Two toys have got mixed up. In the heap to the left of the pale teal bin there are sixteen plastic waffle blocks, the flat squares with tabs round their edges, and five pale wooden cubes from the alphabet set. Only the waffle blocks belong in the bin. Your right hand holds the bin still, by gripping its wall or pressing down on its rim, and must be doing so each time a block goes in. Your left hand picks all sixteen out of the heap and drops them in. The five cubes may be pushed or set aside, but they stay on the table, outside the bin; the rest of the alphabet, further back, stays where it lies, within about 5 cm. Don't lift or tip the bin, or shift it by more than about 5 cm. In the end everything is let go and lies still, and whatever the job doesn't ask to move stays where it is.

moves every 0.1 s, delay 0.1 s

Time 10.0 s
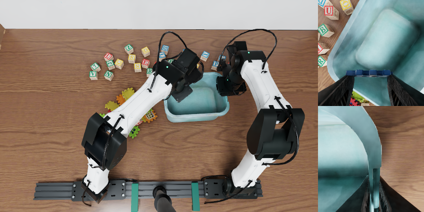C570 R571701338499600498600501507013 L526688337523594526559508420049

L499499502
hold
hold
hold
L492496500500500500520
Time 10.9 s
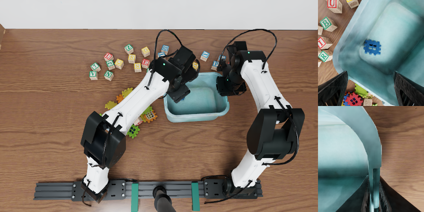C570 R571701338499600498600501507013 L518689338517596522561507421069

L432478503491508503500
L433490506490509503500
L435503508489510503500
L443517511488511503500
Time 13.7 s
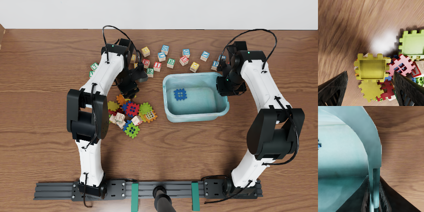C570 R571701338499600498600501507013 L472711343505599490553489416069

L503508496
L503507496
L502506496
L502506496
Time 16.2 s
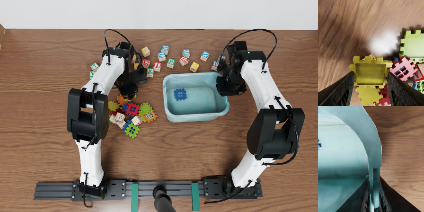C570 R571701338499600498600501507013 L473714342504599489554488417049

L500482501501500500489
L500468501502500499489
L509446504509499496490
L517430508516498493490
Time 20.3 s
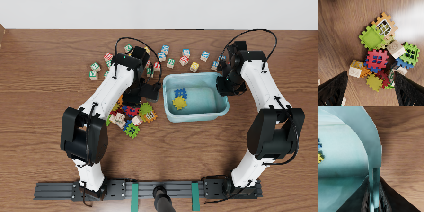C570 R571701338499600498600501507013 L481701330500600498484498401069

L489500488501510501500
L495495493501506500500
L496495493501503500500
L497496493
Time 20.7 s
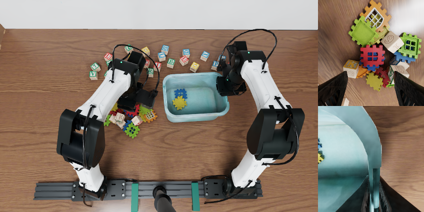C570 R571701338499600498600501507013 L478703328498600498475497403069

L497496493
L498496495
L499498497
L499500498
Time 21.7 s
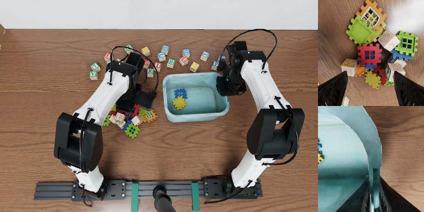C570 R571701338499600498600501507013 L478702327498600499473499404069

L502533500
L501535497
L501533496496500501500
L501531496495500501500
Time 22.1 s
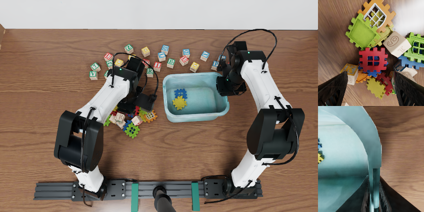C570 R571701338499600498600501507013 L478709328499600502473502404069

L501525496496500501500
L501521497496500501500
L501517497496500501500
L501516497496500501500
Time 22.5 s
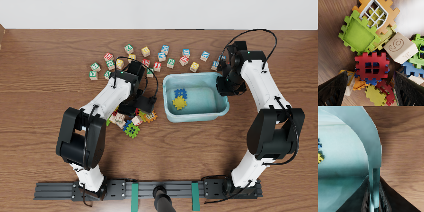C570 R571701338499600498600501507013 L478714328499600502473501404069

L501514497496500500500
L501513497497500500500
L501512497497500500500
L501511497496500501500
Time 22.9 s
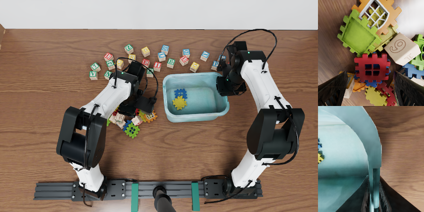C570 R571701338499600498600501507013 L478715327499600502473501404069

L502510498496500500500
L502508499
L502503500
L502500501
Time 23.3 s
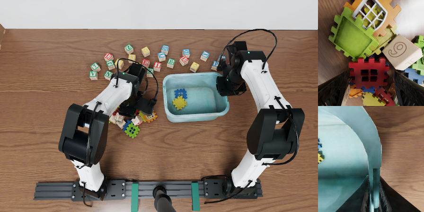C570 R571701338499600498600501507013 L478718326499600498473498404069

L502499502
L501499502
L501499503
L501498503
L501498502
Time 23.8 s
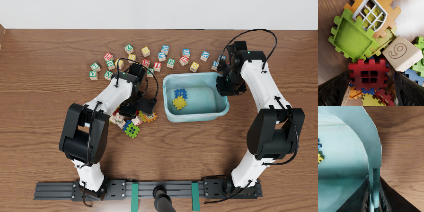C570 R571701338499600498600501507013 L478718327499600498473498404069

hold
hold
hold
L500500500501500500468
L500501499501500500468
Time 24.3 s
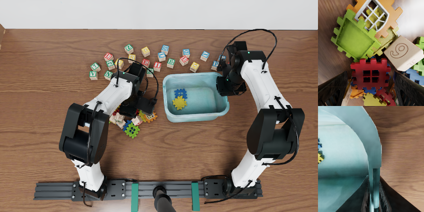C570 R571701338499600498600501507013 L478718327499600498473498404061

L499501498500500501484
L499500498500500501489
L499484498500498500489
L500469499501496499489
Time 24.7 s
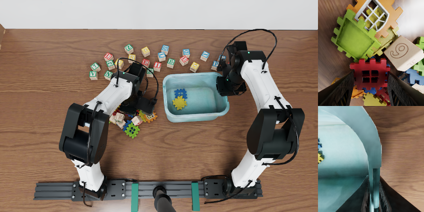C570 R571701338499600498600501507013 L478718327499600498473498404049

L507447503504484494490
L514430506508472490490
L527422507510462486490
L538424507510456484490
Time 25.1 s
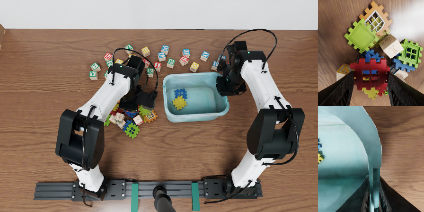C570 R571701338499600498600501507013 L480703327503600499487500401049

L552438504508454484490
L563449501506453483490
L570468499504454484490
L572483500502455485490
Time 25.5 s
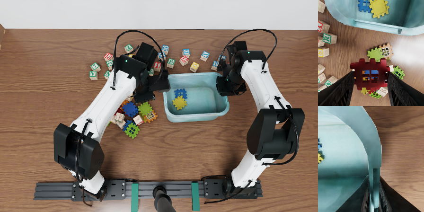C570 R571701338499600498600501507013 L497685331516598514528509405049

L567501502500467490490
L559516504499477495490
L543522505499485499490
L533518505500490501490
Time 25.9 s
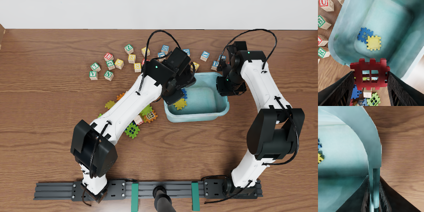C570 R571701338499600498600501507013 L520685331522596519553504416049

L518508505502493501490
L509501504503495500490
L503497503503497500490
L502497503503498501490
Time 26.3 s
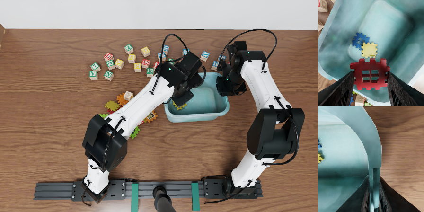C570 R571701338499600498600501507013 L526689331521596519558503419049

L501498502503498501490
L501498502503498501490
L501498501
hold
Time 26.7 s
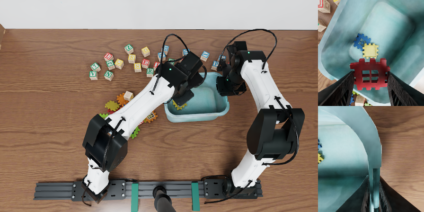C570 R571701338499600498600501507013 L526689332520596521559505420049

hold
hold
hold
hold
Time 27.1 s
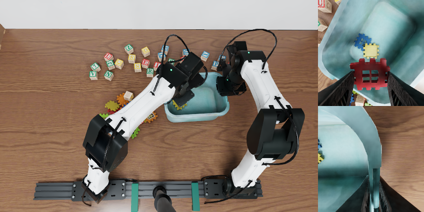C570 R571701338499600498600501507013 L526689332519596522560506420049

hold
L491494499500501500521
L481490498500501500521
L459484497498497501514
L439480494495493502500
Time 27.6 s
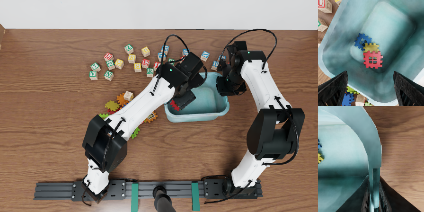C570 R571701338499600498600501507013 L524688332519596522560506420069

L422485495492488504500
L418494494491487504500
L418511493489486505500
L419522493487486505500
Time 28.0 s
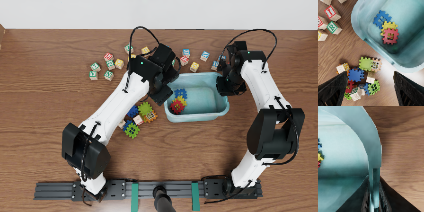C570 R571701338499600498600501507013 L500683332511598519571505430069

L421530493487487505500
L423534494487487505500
L429533494488488504500
L433531496489488504500
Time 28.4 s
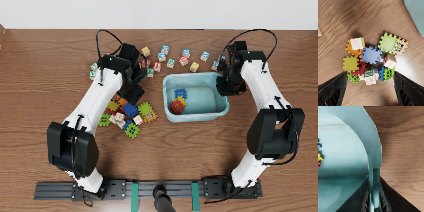C570 R571701338499600498600501507013 L474692331503600507583502445069

L445529497491493503500
L455529496492497502500
L474522494494500501500
L486515492495502501500
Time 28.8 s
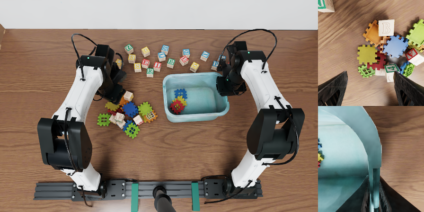C570 R571701338499600498600501507013 L457698332500600502589501454069

L494511493495502500500
L495510493496501500500
L496510493496501500500
L496510493496501500500
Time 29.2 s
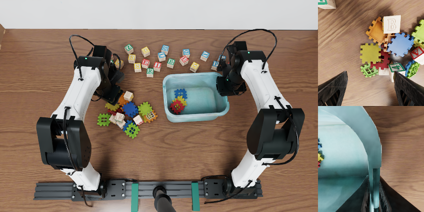C570 R571701338499600498600501507013 L455699332499600501588501453069

L496508494496500500500
L497505496
L498503497
L499501498
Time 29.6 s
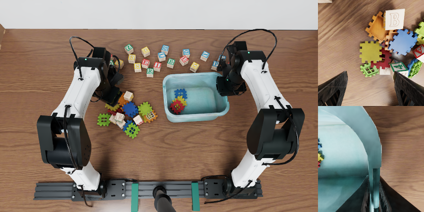C570 R571701338499600498600501507013 L454701331499600499588500453069

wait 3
L500513501500502500500
L500527501500503500500
L500535500
L500534498
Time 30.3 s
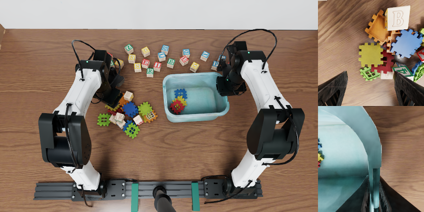C570 R571701338499600498600501507013 L454707331499600498587500452069

L500526499
L500520500
L500513500
L500510501
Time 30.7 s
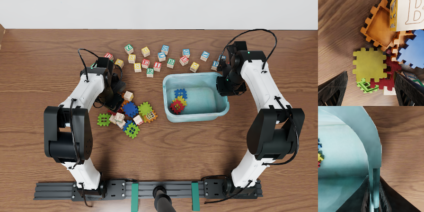C570 R571701338499600498600501507013 L454716330499600497587499451069

L500506501
L500505502
L500503502
L500502502
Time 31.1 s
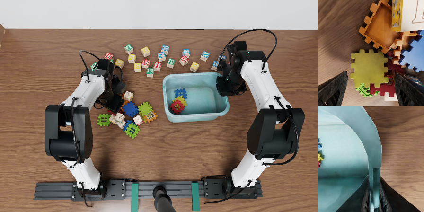C570 R571701338499600498600501507013 L454718330499600497587499451069

hold
hold
hold
hold
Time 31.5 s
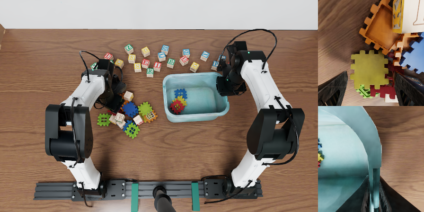C570 R571701338499600498600501507013 L454719330499600497587500451069

hold
L500500501500500500468
L500500502500500500468
L500499501500500500484
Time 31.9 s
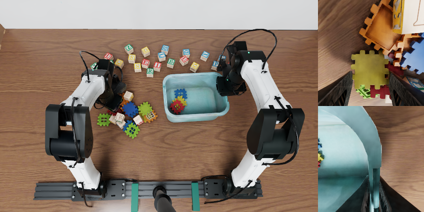C570 R571701338499600498600501507013 L454719330499600497587500451051

L500498501500500500489
L500482500501500499489
L500465500501500499489
L511442505506500496490
